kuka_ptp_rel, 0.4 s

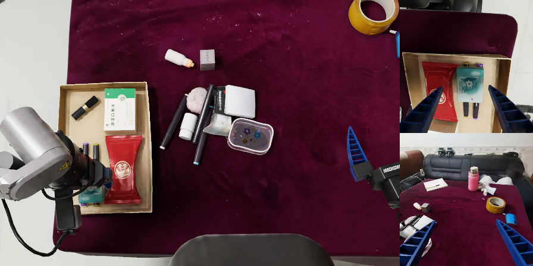R joints 28 -8 -31 -131 98 -50 33, 343 -322 246, 94 24 -26, 25 -97 -1, 102. L joints -40 72 -55 -114 -104 -74 38, 264 254 83, -13 -8 -99, -7 99 -8, 75. Camera 127 18 1151, 23 -1 -97, -2 -100 0

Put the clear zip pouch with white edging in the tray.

L: PTP_REL {A1 -9.47, A2 -1.80, A3 -1.72, A4 -1.89, A5 5.88, A6 -2.48, A7 -19.64}
L: GRIP(76.3)
